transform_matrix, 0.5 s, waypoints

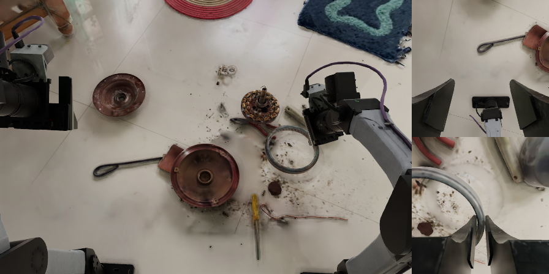R 377 -265 79, 37 13 -92, 34 -94 1, 13. L 280 354 308, 50 -1 -86, -2 -100 0, 87. Camera -30 12 850, 46 3 -88, 4 -100 -1
right matrix: 0.866 0.338 0.369 0.377 0.314 -0.941 0.126 -0.265 0.390 0.007 -0.921 0.079; gripper: 0.013
left matrix: 0.865 -0.021 0.502 0.280 -0.019 -1.000 -0.010 0.354 0.502 -0.001 -0.865 0.308; gripper: 0.087

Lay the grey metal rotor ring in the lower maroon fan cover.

right matrix: 0.847 0.378 0.373 0.326 0.347 -0.926 0.148 -0.073 0.402 0.004 -0.916 0.117; gripper: 0.000
